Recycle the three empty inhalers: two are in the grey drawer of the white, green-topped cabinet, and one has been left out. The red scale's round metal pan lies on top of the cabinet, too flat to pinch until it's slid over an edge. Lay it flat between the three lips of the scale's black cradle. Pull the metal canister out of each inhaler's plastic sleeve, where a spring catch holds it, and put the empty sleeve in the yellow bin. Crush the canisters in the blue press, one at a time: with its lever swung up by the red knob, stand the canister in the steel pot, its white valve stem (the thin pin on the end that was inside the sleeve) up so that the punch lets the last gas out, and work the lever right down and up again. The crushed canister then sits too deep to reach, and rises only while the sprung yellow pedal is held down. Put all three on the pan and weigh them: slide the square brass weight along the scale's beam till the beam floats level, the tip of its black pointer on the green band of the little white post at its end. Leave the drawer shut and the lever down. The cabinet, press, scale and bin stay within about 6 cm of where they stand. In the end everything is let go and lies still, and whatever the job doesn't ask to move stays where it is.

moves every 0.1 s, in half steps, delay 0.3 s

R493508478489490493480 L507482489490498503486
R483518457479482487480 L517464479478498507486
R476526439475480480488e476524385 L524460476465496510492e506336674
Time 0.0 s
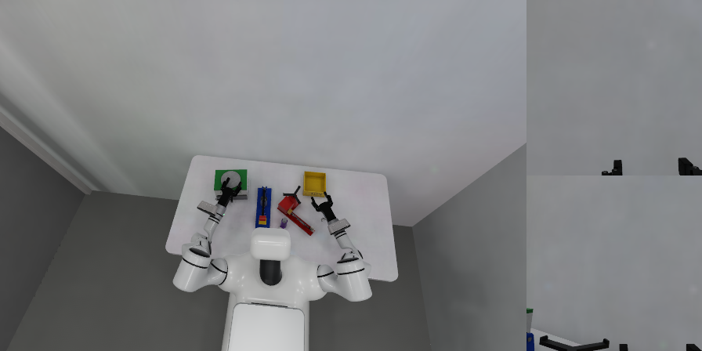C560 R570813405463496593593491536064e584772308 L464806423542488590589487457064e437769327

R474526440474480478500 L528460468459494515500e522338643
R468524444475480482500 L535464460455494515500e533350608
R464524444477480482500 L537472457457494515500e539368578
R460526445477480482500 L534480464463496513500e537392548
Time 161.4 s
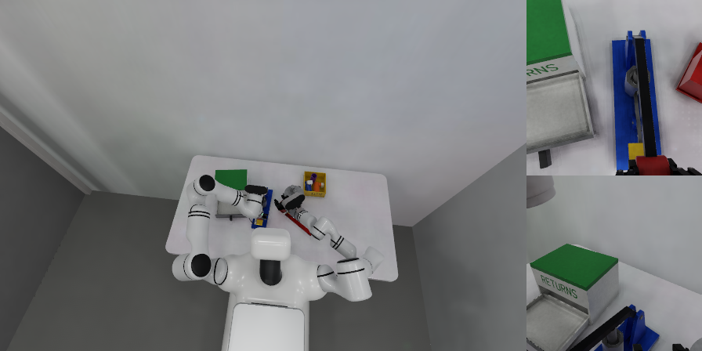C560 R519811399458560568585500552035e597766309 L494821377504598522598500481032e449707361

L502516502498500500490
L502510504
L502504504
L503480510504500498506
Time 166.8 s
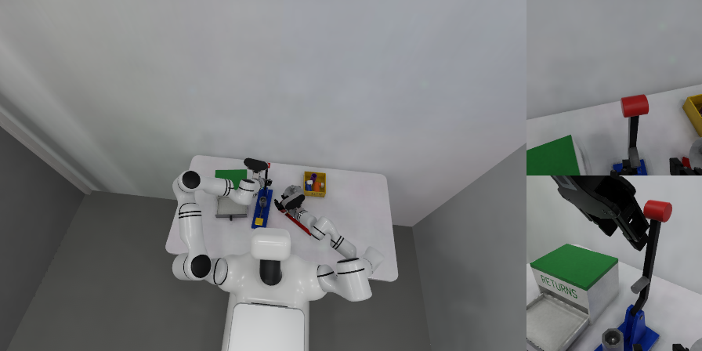C560 R519811399458560568585500552035e597766309 L502787413521579558594500466038e439694357

L488536469498514500500
L491546462500522500500
L487562451498524500500
L489560451498524500500
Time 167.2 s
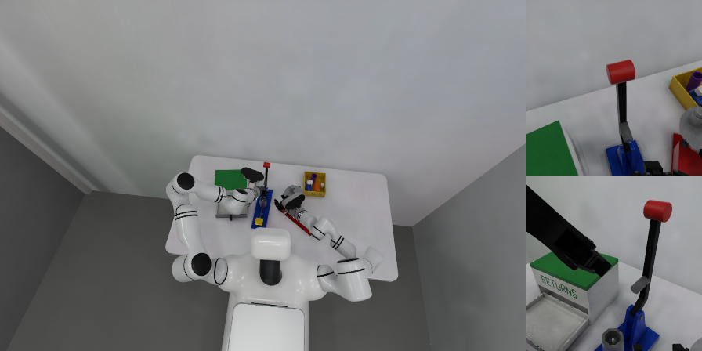C560 R519811399458560568585500552035e597766309 L500795404528579555589500455000e433699357

L490560447498524500500
L490558447498524500500
L493540462498514500500
L493540462498514500500
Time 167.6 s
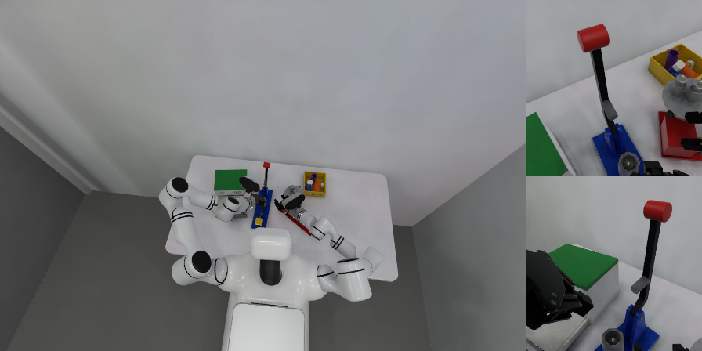C560 R519811399458560568585500552035e597766309 L499806396537579550580500440000e426707357

L493548454498522500500
L488560445496522500500
L492536466498512500500
R474512502 L494540474498510500500
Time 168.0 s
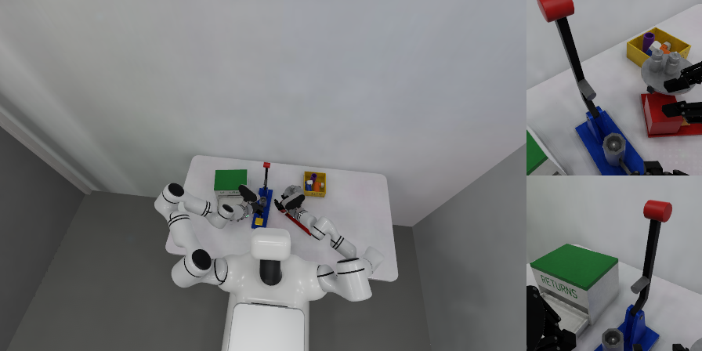C560 R519811399458560568585500552035e596766309 L498814388543579544571501429000e420715355

R446524504 L496550476500512500500
R434524500 L492558470498510500500
R436526508 L497550478498506500500
R439532516 L497548488e506536494
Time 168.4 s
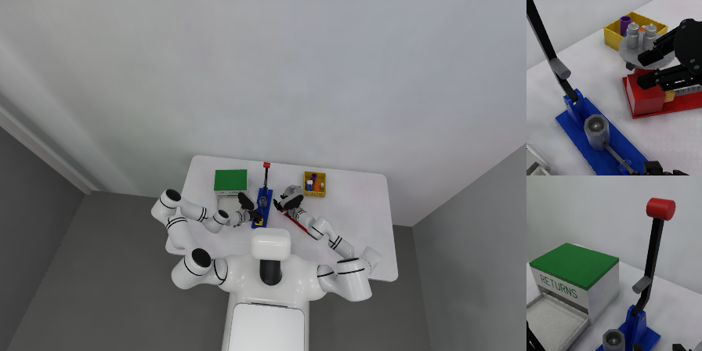C560 R516813399459560569585499552035e593767309 L497823382548579539562501422000e416722352

R449526513 L499538490
R461524523 L499536490
R472530534 L499542492
R480526531e482488537 L500534494
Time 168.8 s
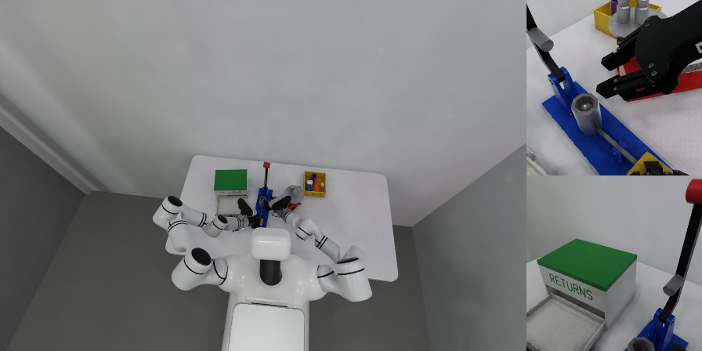C560 R505819401458560568585499552035e582771311 L496833379549579537560501420000e416730350

R482518523e490486537 L500520496
R493506515 L500510496
R500502506 L498504496
R500500502500498500473 L498502496
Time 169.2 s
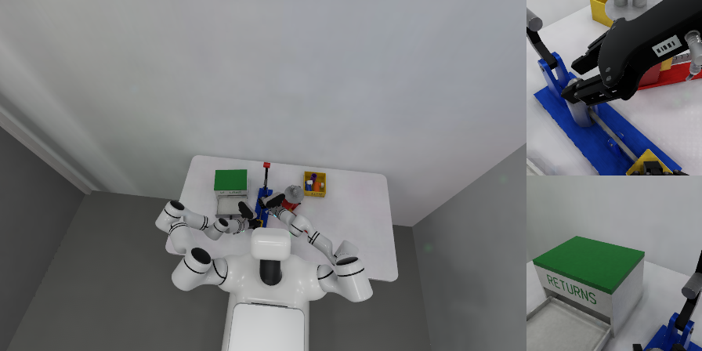C560 R499825407458560568585501552035e576770317 L496839378549579537560500420000e416736348

R500500502500500500473 L500502496
R502500502500500498484 L500502496
R502500500500500500491 L498502496
R502500500500500500491 L498502496
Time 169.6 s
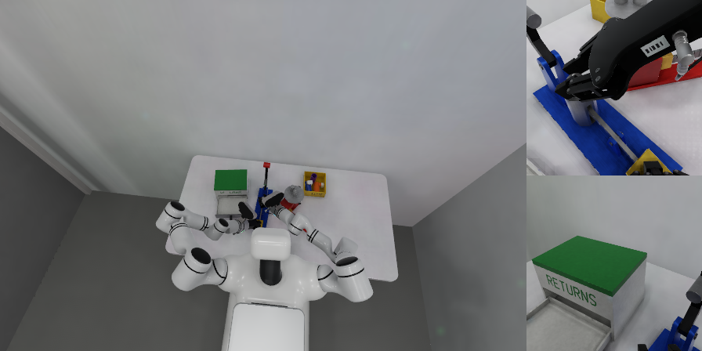C560 R498825408458560568585500553019e576769319 L496840378549579537560500420000e417736348

R502500500500500500491
R500490500
R500480500
R502456500
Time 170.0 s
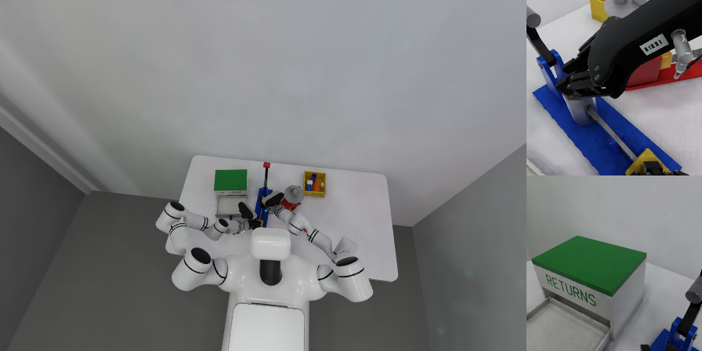C560 R498825408458560568585500553019e576769319 L496840378549579537560500420000e416736348

R504436500
R528442498500504500490 L500476500
R552454494502506500490 L500452500
R566466492500508498490 L499442508
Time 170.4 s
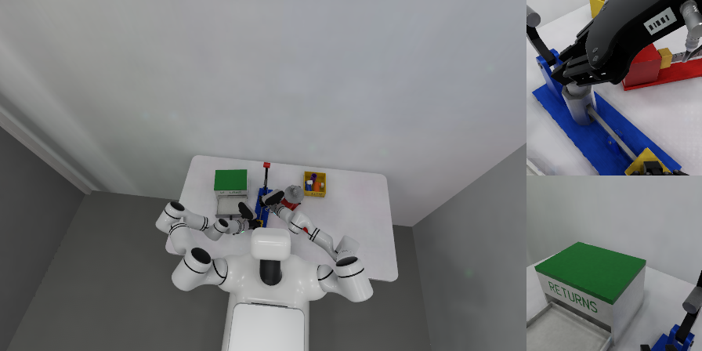C560 R499819408458560568585500553019e578768320 L496840378549579536560500420000e416736348

R568470491500508500490 L487444511500492502500
R566468492500506500490 L479446513498484502500
R570472491500508500490 L477444518498482502500
R570472493502508500490 L473456518498480502500e507446512
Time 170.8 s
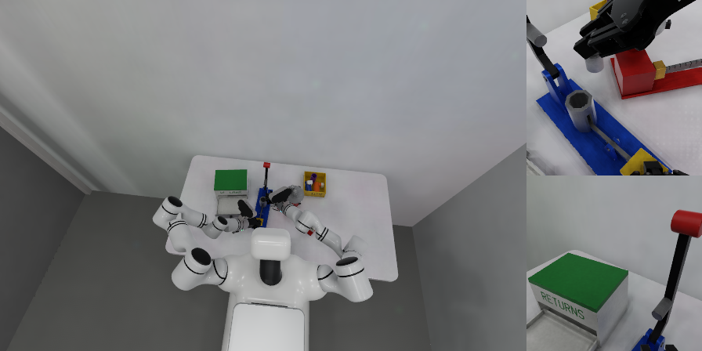C560 R508810406461560570587500549019e586766319 L495832377549580536561499420000e416729350

R572476491500508500490 L469470518496478504500e509456511
R574476493500508500490 L469476516496480504500
R574482497500508500490e538488467 L471486510496476502500
R574488501500508500490e534490464 L468498506496476504500
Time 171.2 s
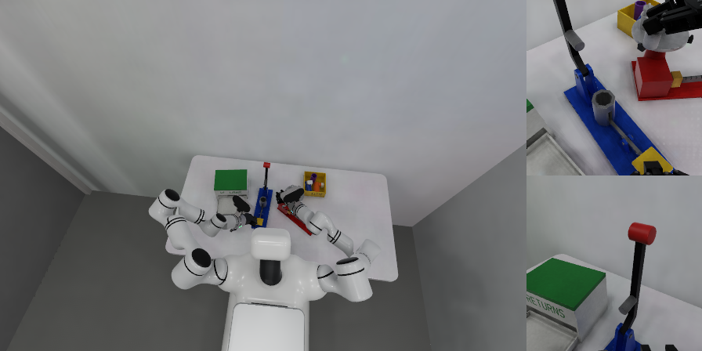C560 R522804404464560572589500545019e595764314 L490823378542582539572497430000e416719352

R572492501500506500490 L470502502496478504500
R550524503 L466512496494474502500
R532556506500504500490 L459522493492468503500
R516548503e486520477 L473518492494480502500
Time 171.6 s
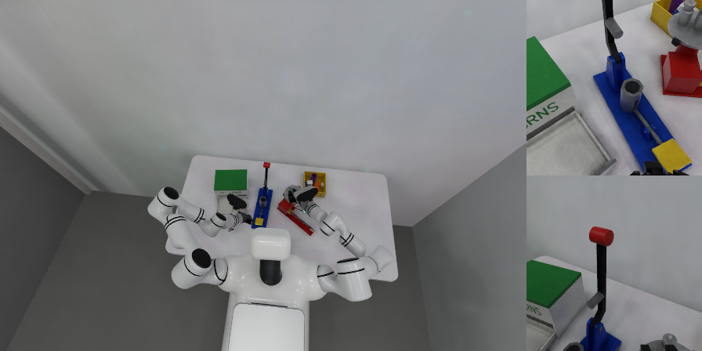C560 R536801403468560573592500540019e603761308 L482822380532585542583497444000e416717352

R502516500e489512489 L476514494494480502500e508506505
R494496500 L462516495492470503500
L452516495492466507500
L452516497492464505500
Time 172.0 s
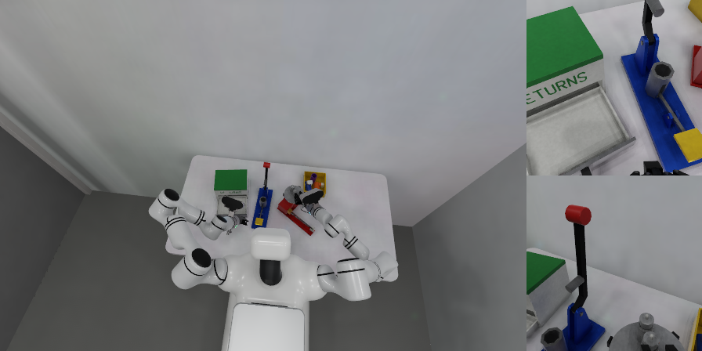C560 R543808404470561574592500539019e605761304 L475826378522588543592497461000e416719352

L454518497492466505500
L454520497492468505500
L474512500494480502500
L490518501498490502500
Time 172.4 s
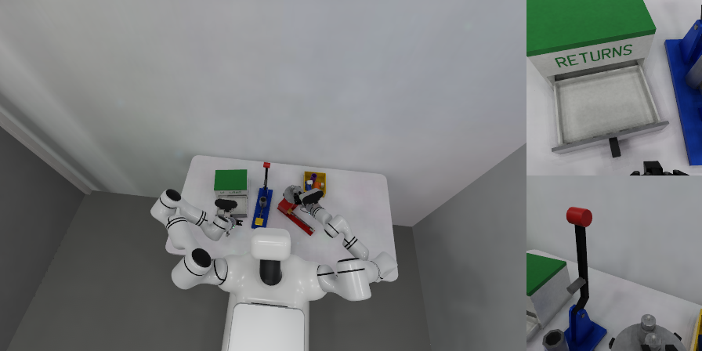C560 R542808404469560574592500538019e604762303 L464829377508591541599498485000e417721352

L498524504
L498526502500498500500
L498522500500496500500
L500516502
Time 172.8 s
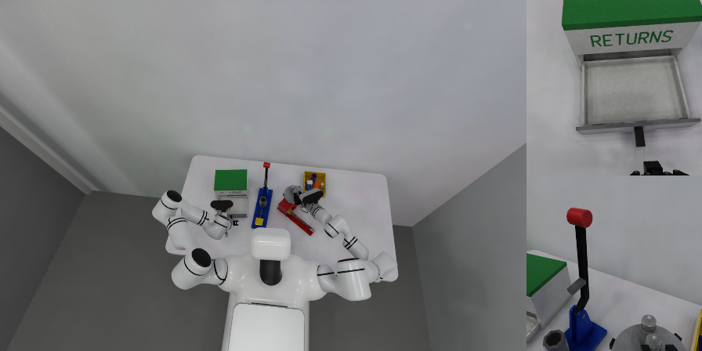C560 R542808404469560574592500538019e604762303 L459834376501592538600500498000e417724352

L500514502
L500514504500498500500
L500514502e508506503
L500514500
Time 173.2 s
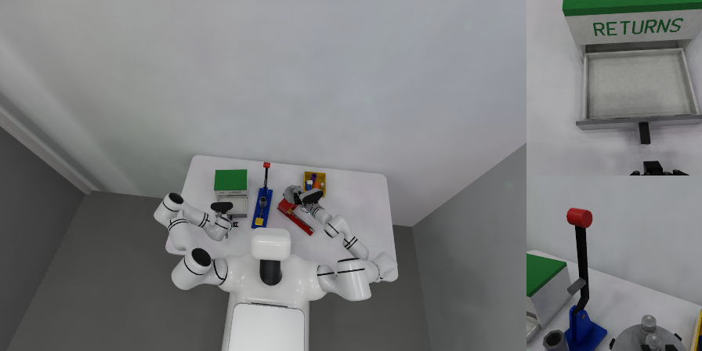C560 R542808404469560574592500538019e604762303 L458838376500593538600500500000e417727352

L504506504
L506502504
L502500504
L502500504
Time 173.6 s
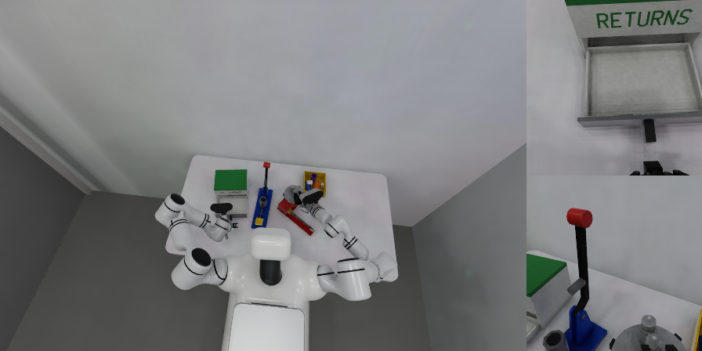C560 R542808404469560574592500538019e604762303 L457840376499593537600500501000e418728352

L502498504
L500498504
L502498504
hold
R502510500 L500500528506498500500
R502522500 L500500552510498499500
R502522498 L502498562514500499500
R500514498 L504498560514500499500
R498506500 L504498562514500499500
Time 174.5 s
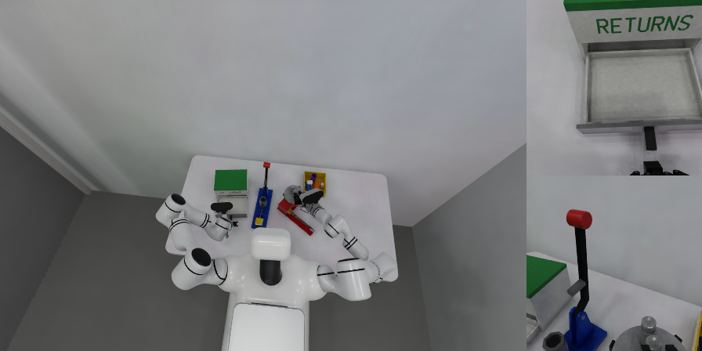C560 R542809405469560574592500538019e604762303 L457841381499591541600500502000e419729352

R500506498 L502498562514500499500
R500504498500498498514 L502498562514502501500
R500504498500498498514 L502498562514502501500
R500504498500500498510 L504498556512500499500
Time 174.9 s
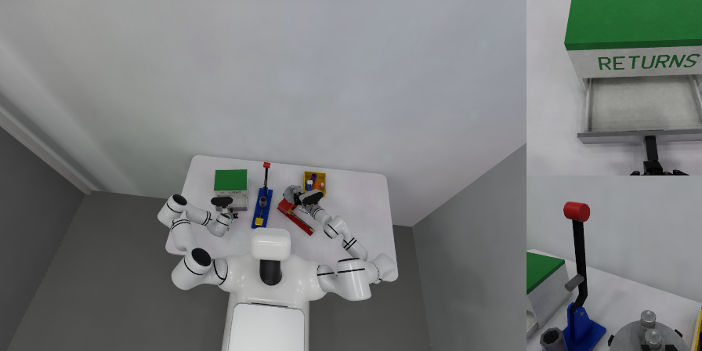C560 R542811405469560574592501538019e603763302 L457841392499587548600500502000e420731352

R502504498 L503498550510500499500
R505476486 L502502534
R510448475 L503502522
R511454483 L503502510e511490507
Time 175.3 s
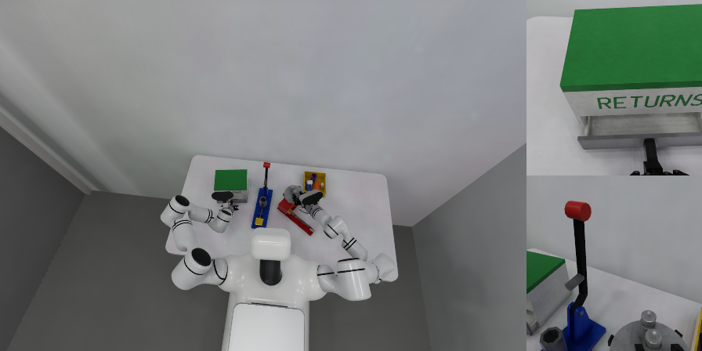C560 R542811405469560574592500538031e604762302 L457840405499582557600500502000e422732352

R518488467500492500500 L504502502e508492505
R522508442500482500500
R523512458500488498500e529476456
R516526469500490500500e518484467 L509474491500502498540
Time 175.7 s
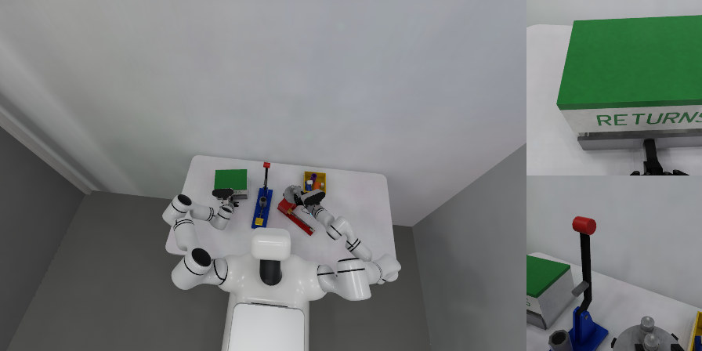C560 R543803399466559573591500541031e608759299 L457840408499582558600500502000e423732353

R506540466500484504500 L515446481500502498540
R515554457500482500500 L513428483500502500538
R514532477500490498500 L506454494502502502518
R505532486500490498500 L517456509502504502506
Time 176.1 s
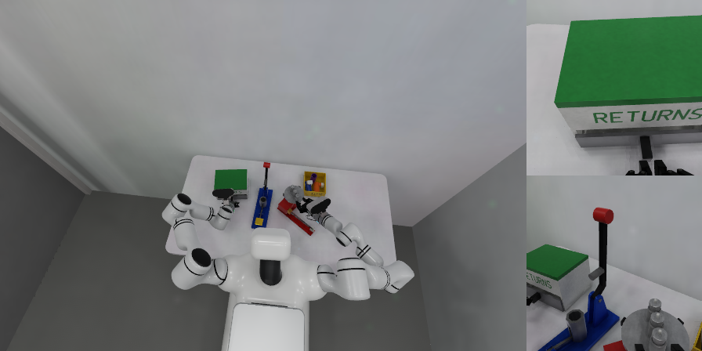C560 R545807392459558570586500551031e614754293 L458837406500582557600500501019e423730353

R495542486502482500500 L529448514502504500500
R499556482500480500500 L540434523504506498500
R502532494502488500500 L523456512
R490530507504486498500 L529456516502504500500
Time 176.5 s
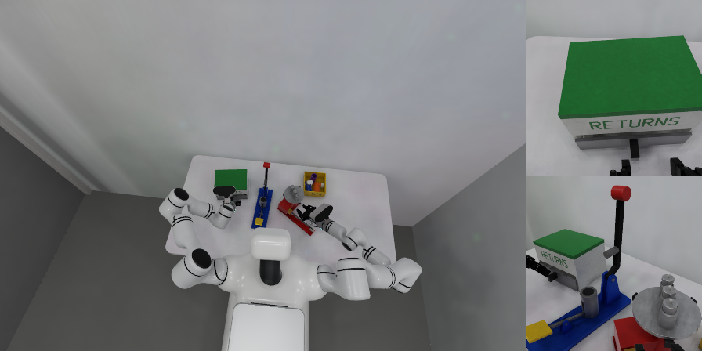C560 R545817385450558564579501561031e619747296 L463825406501582558600500499046e423721355

R479542511502482500500 L539452517
R477550518502480500500 L550440525504506500500
R479528515504484500500 L529460516
R486508507502492500500 L529460518502504500500
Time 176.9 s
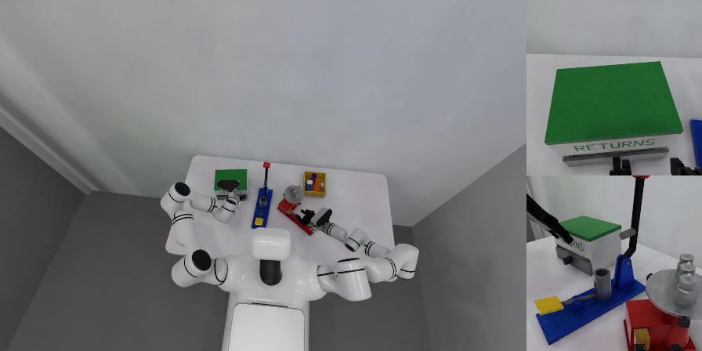C560 R545825384445558560573500568031e619742305 L468818408502582558600500496046e426715357

R492500501 L539454519500504500500e530456504
L552442529504506498500
L533460518
L531460518502504500500
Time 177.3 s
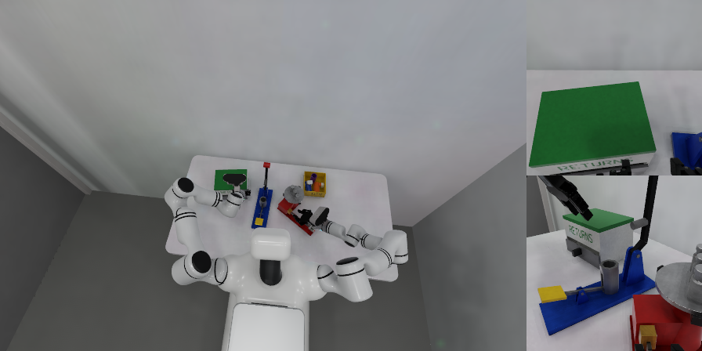C560 R542830387440557556568500574031e616742315 L476809411504581558600500493046e431708358

L540452521
L550440529504504498500
L533462518
L531462518502504498500
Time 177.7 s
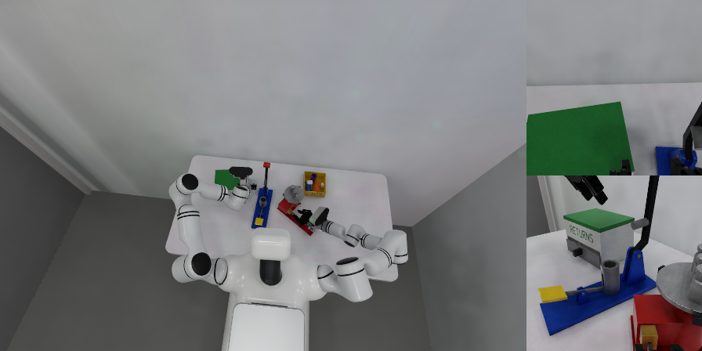C560 R542830386440557555568500574031e616742315 L483800415506581559599501490046e436702359

L540454521502506500500
L548444527504506498500
Re501506490 L533462518
Re501508490 L529470512
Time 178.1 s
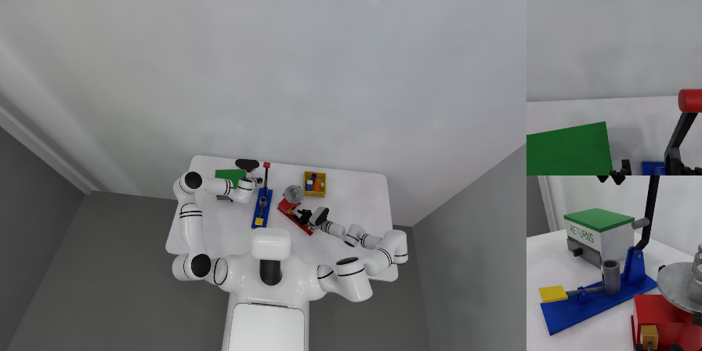C560 R542830386440557555568500574031e616742315 L492790420508579560599501486046e441696358

L527472512500502500500
L527472512
L521480509500502498500
L516484505
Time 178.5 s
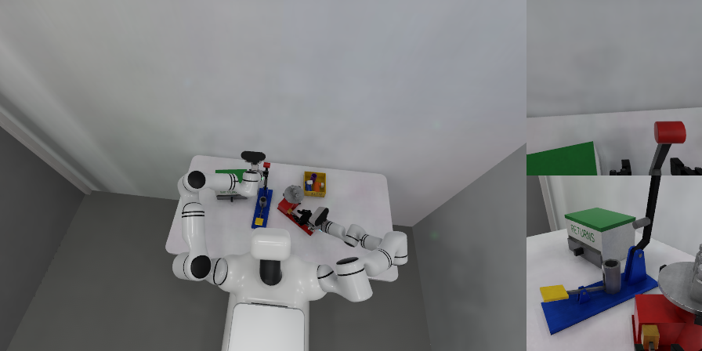C560 R542830386440558555567500574031e616743314 L498783424510579561599500484046e444693358

L514486505
L512486505
L512488503500502500500
L512490503
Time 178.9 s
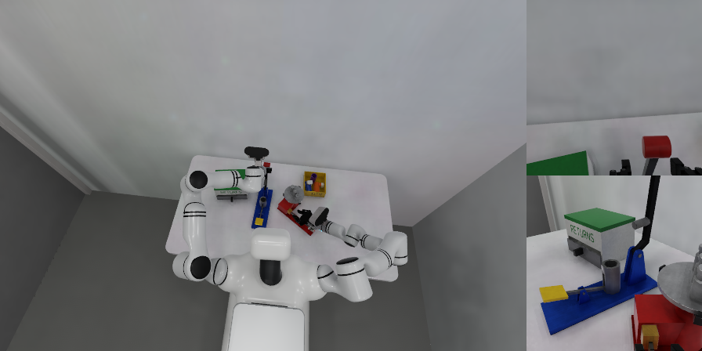C560 R542830386440558555567500574031e616743314 L501780425511579561599500483046e446692357

L512490503
L508492501
L504496500
hold
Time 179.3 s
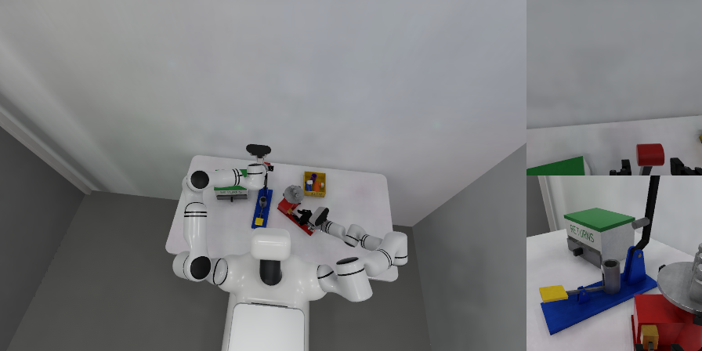C560 R542830386440558555567500574031e616743314 L503778426511579561598500482046e447692357

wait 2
R485514515 L507522516
R470528528 L510544531500502500500
R464526527 L506548528
R467522520 L503538520
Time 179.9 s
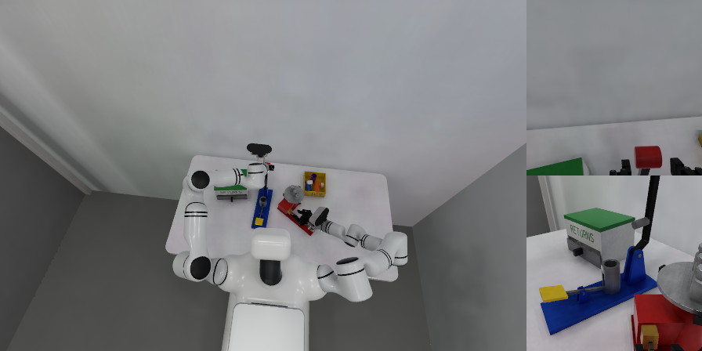C560 R542831387440558555568500574031e615743315 L504777427511579561598500482046e448693357

R477516516 L503520510
R481512511 L500510500
R490506507 L498502500500500500480
R494502502 L498502500500500500480
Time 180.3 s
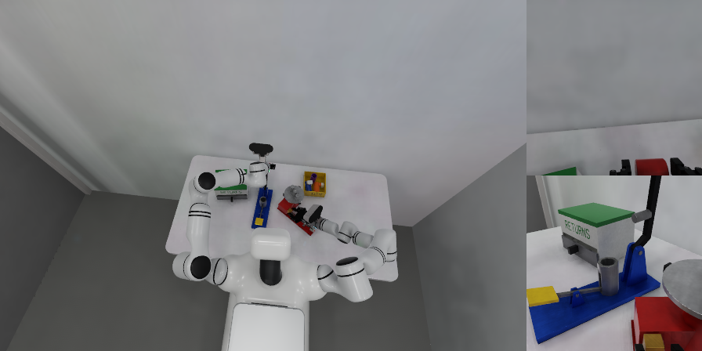C560 R536836392440558555568500574031e610748319 L505784432512579561598500482046e451698359

L498502500500500500487
L500502500500500500495
L500502500500500500495
L500502500500500500495
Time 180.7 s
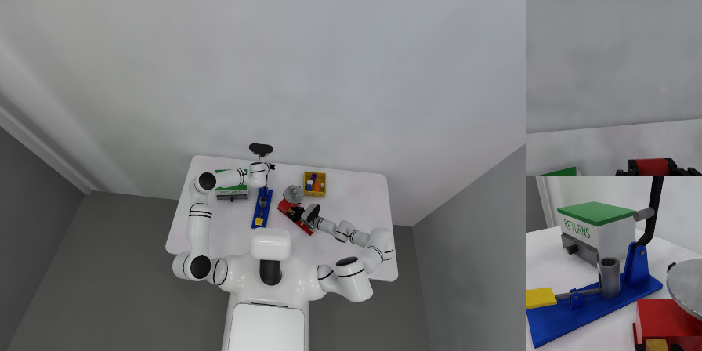C560 R534837393440558555568500574031e608749321 L505785432512579561598500482032e451699359

R500500500500500500481 L500502498500500500505
R500500500500500500481
R500500500500500500489
R502500500500500500494
R502500500500500500493
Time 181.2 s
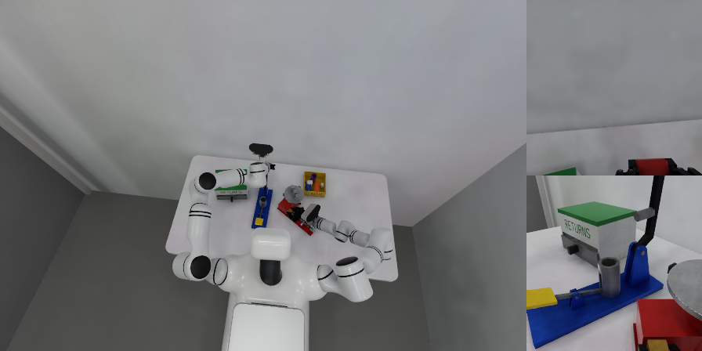C560 R534837393440558555568500574022e608749321 L505785433512578561598500482032e451699359

R500500500500500500493
L494496470494500502500
L488492441490500503500
L488492441490500503500
R511498489 L488498439488500503500
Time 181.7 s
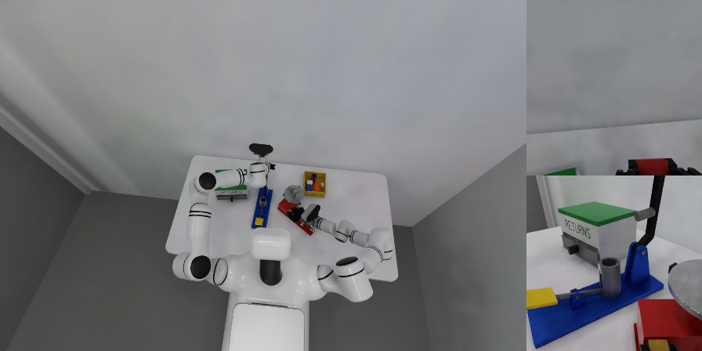C560 R534837393440557555567500574020e608749321 L505785432511579561598500481032e451698359

R523498478e520500473 L485502433488500503500
R525498478e520500471 L488502441490500501500
R524498476 L488508443490500501500
R528498474 L488514439490500503500
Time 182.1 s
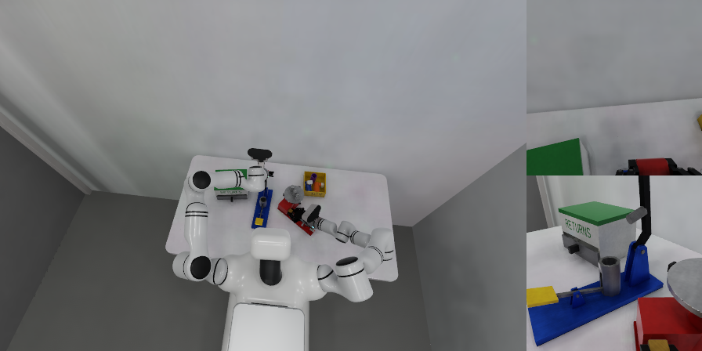C560 R536837392440558555567500574020e609749320 L502784419510583555598500481032e448694358

R525498478 L490514447490500503500
R525498478 L491520449490500503500
R528498474 L488526447490500501500
R524498476 L491524455492500501500
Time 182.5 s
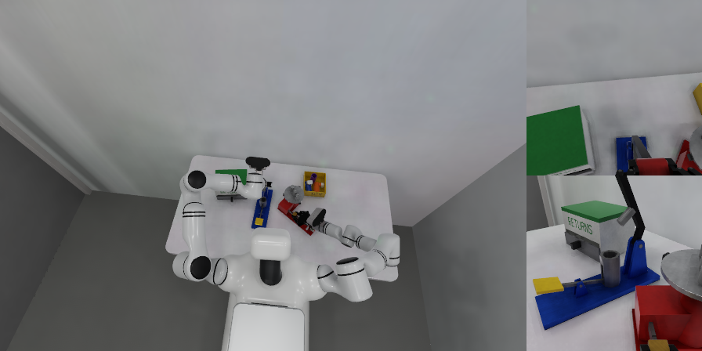C560 R541837387440557555568500574020e612748314 L500787406509588547598500481032e445691357

R524498476 L491528460492500503500
R528498474 L493538454490500503500
R524498476 L493540456490500503500
R513498487 L493546460490500503500
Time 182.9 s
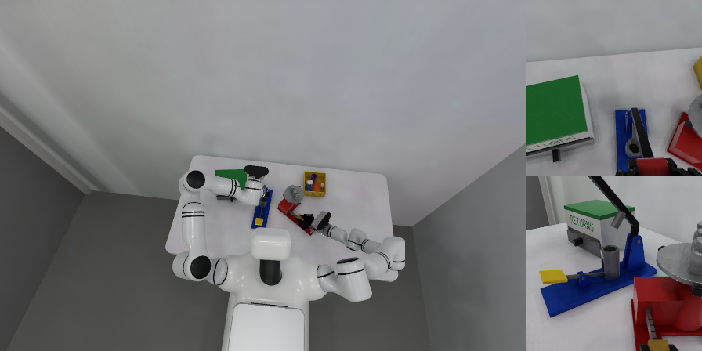C560 R545836383440557555568500574020e615746311 L498793396508591541598500481032e444692357

R504500496 L493554460488500501500
L494548468490500501500
R500500500500500500514 L494550474492500503500
R500500498500500500510 L496556476490500503500
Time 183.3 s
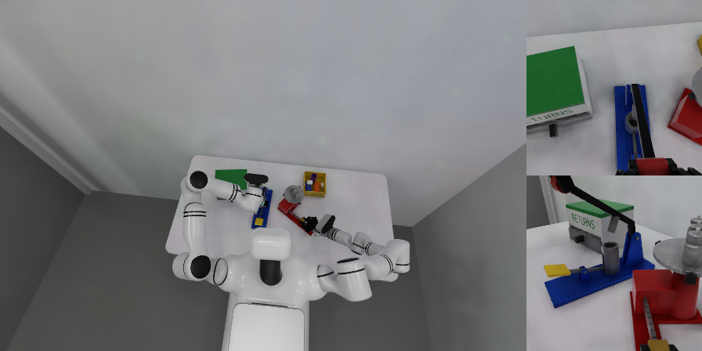C560 R549836380440558555568500574020e617745308 L496802386506594534598500482032e446696358

R500500498500500500506e499506490 L497552480490500503500
L499528492
L500524496498500500500
L500528496496500500500
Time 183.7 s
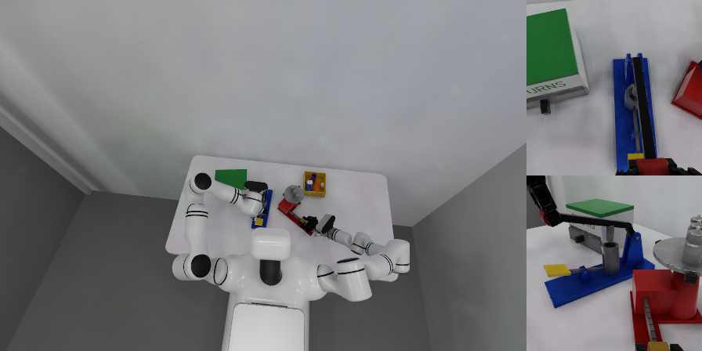C560 R549836379440558555568500574030e617745308 L495814380505596526598500481032e447703360

L500528496
L500522500498500500500
L500518500
L500514500498500500500
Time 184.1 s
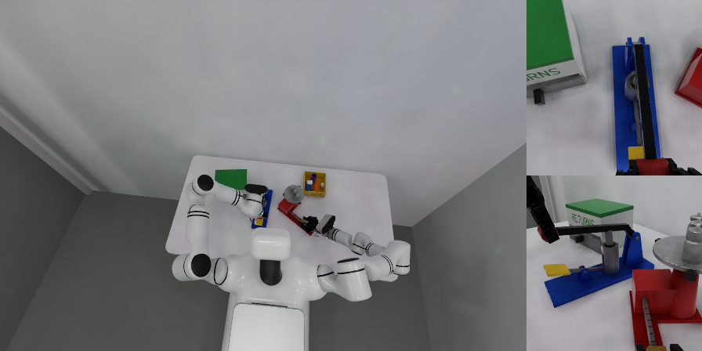C560 R549836379440558555568500574030e617745307 L495819378504597523598500481032e448707361

L500514500
L500514500498500500500
L500514500
L500510500498500500500
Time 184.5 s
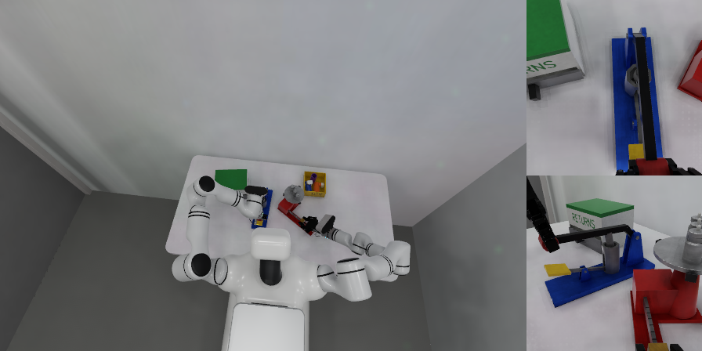C560 R549836379440558555568500574030e617746307 L494822378504597522598500481032e448709361

L500504502
hold
hold
hold
